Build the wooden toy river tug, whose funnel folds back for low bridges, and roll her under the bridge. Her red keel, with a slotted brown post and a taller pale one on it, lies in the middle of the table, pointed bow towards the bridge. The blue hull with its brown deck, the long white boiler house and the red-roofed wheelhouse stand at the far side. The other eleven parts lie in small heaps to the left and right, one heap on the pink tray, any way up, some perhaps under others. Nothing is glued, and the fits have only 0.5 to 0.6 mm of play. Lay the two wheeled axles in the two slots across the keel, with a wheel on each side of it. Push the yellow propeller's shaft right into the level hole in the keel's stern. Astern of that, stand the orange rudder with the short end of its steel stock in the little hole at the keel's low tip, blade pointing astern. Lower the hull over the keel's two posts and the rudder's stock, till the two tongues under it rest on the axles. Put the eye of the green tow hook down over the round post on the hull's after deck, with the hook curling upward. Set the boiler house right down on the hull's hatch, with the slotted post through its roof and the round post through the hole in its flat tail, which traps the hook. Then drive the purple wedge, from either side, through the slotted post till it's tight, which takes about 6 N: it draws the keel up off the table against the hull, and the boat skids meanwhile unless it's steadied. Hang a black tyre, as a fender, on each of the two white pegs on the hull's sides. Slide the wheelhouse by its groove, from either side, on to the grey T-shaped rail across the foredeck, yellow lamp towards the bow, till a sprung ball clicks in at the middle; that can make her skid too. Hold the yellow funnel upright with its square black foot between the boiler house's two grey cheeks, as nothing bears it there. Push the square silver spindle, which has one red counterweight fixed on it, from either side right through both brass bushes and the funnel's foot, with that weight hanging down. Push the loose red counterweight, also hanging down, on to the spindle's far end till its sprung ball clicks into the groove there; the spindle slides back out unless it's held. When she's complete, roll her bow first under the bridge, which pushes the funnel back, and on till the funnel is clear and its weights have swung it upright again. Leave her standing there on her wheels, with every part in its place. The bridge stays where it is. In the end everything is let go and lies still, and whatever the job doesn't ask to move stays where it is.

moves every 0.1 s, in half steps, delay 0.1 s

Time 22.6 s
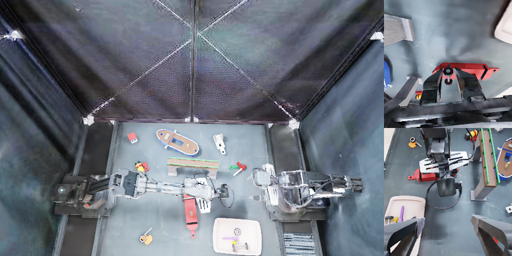C564 R562751304434575500498499400066 L513803306488599508512509401029

L504504498498504509490
L504504498498504509490
L504504498498504509490
L503504500498502509490
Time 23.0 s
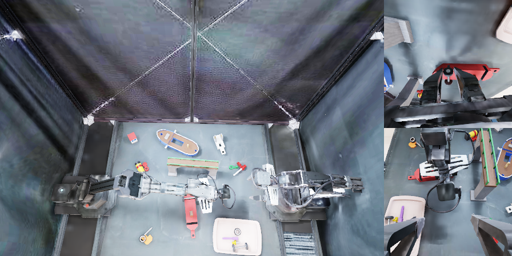C564 R562751304434575500498499400066 L513804306482598508510510401029

L504504498499504507490
L503504500498504506490
L503502500498504506490
hold
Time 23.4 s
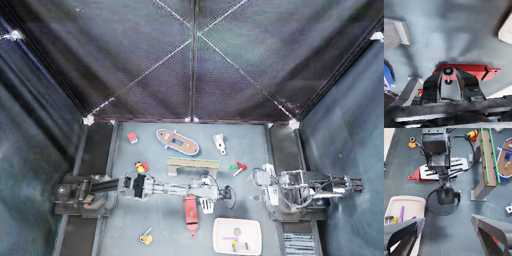C564 R562751304434575500498499400066 L514806306477597508509510401029

hold
hold
hold
hold
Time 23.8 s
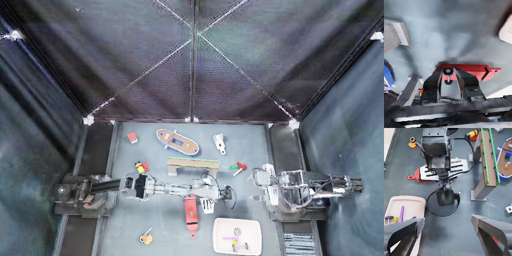C564 R562751304434575500498499400066 L514806305476597507508509401029

hold
L499500502500498500490
L497500500500496503490
L496502499501494506490
